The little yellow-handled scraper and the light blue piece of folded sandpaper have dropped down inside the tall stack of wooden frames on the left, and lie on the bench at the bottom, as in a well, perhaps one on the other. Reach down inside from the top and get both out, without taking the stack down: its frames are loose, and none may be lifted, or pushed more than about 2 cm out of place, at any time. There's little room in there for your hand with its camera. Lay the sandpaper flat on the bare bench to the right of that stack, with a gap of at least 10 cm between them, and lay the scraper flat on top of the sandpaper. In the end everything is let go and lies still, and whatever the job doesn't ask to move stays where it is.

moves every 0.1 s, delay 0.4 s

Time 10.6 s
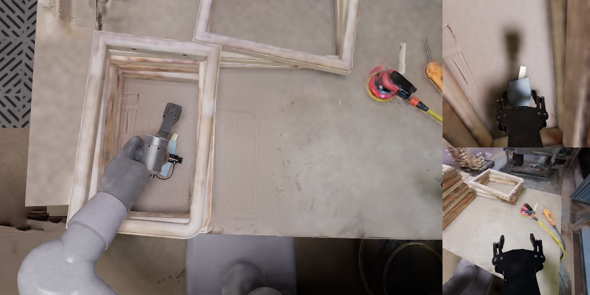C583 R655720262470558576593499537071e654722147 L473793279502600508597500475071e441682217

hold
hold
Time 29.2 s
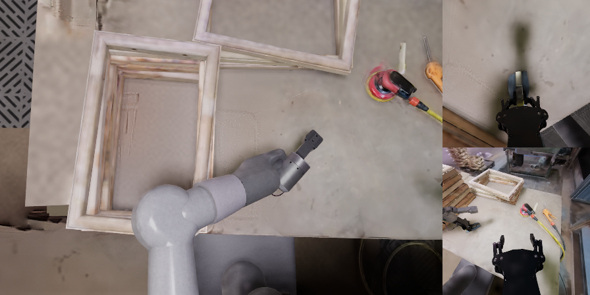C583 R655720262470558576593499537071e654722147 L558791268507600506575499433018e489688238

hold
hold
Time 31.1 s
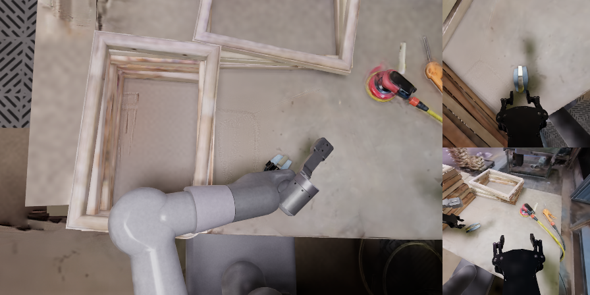C583 R655720262470558576593499537071e654722147 L556769266507596527574513434035e478681238

hold
hold
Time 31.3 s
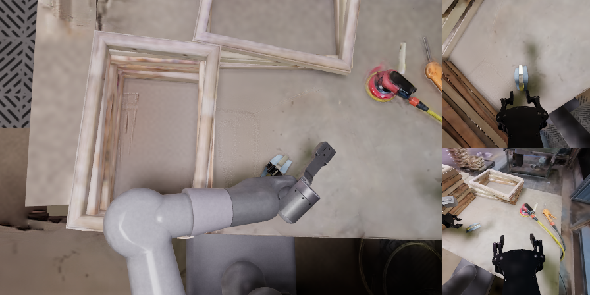C583 R655720262470558576593499537071e654722147 L556767266506595529574515435035e478679238

hold
hold
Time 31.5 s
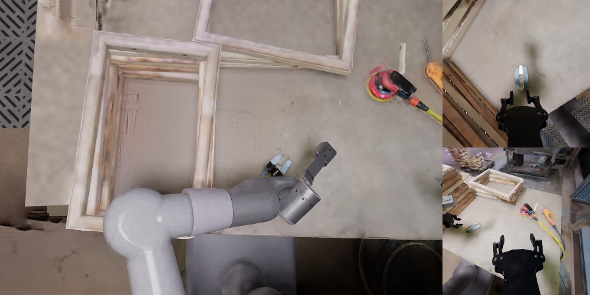C583 R655720262470558576593499537071e654722147 L556767266506595529574515435035e478679238

hold
hold
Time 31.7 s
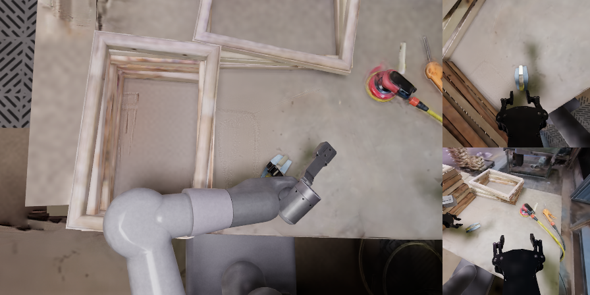C583 R655720262470558576593499537071e654722147 L556767266506595529574515435035e478679238

hold
hold
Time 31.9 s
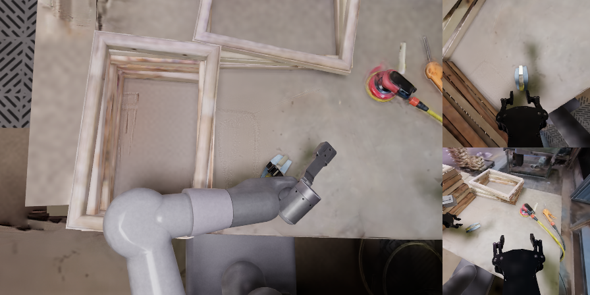C583 R655720262470558576593499537071e654722147 L556767266506595529574515435035e478679238

hold
hold
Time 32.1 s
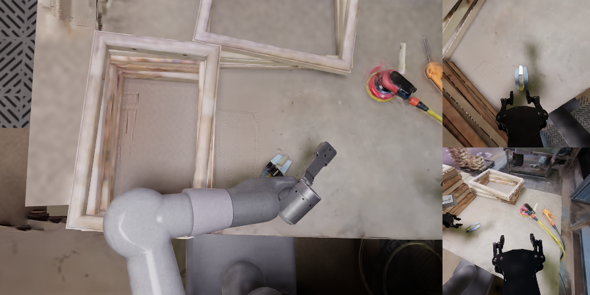C583 R655720262470558576593499537071e654722147 L556767266506595529574515435035e478679238

hold
hold
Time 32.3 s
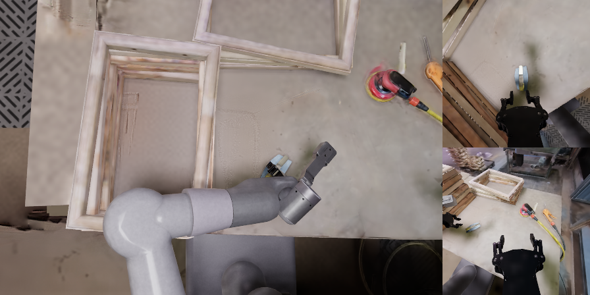C583 R655720262470558576593499537071e654722147 L556766266506595529574515435035e478679238

done
